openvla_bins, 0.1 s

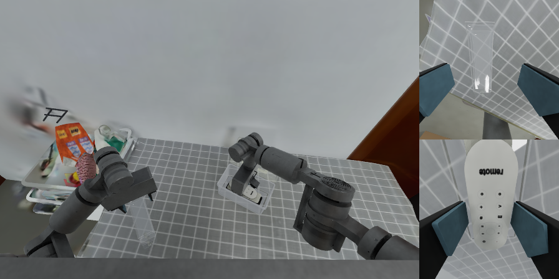R 135 193 810, -1 67 74, -56 61 -56, 52. L -246 213 679, -4 61 79, 88 -35 32, 82. Base. Camera 781, 0 -66 -75

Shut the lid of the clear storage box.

130 126 129 129 129 127 162 128 128 128 128 128 128 253 128 128 128
